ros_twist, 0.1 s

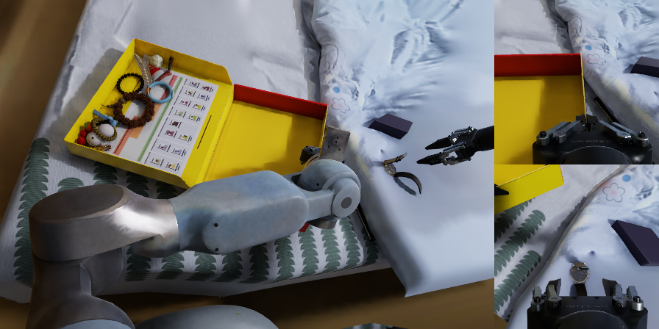R 425 -522 198, 21 17 -96, 62 -78 0, 62. L 473 -271 123, 57 -52 -63, -44 -85 30, 3. Camera 156 204 718, 39 -39 -84, -17 -92 35

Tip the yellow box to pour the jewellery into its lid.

right_twist: {linear: {x: 0.000, y: 0.000, z: 0.000}, angular: {x: 0.00, y: 0.00, z: 0.00}}
right_gripper: {position: 0.063}
left_twist: {linear: {x: -0.009, y: -0.005, z: -0.058}, angular: {x: 0.24, y: -0.14, z: 0.00}}
left_gripper: {position: 0.000}
